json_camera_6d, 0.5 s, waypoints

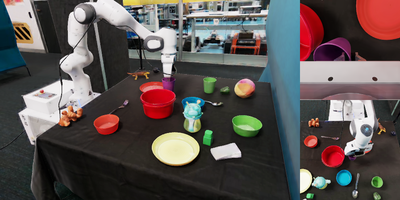R 109 -118 1144, 4 94 34, 17 -34 92, 4. Camera 541, -6 -89 -46
{"arm": {"position": [0.109, -0.118, 1.144], "rotation": [-0.985, -0.024, 0.170, 0.168, -0.342, 0.925], "gripper": 0.004}}

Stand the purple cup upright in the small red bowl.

{"arm": {"position": [0.077, -0.194, 1.080], "rotation": [-0.997, 0.020, 0.078, 0.066, -0.344, 0.936], "gripper": 0.000}}
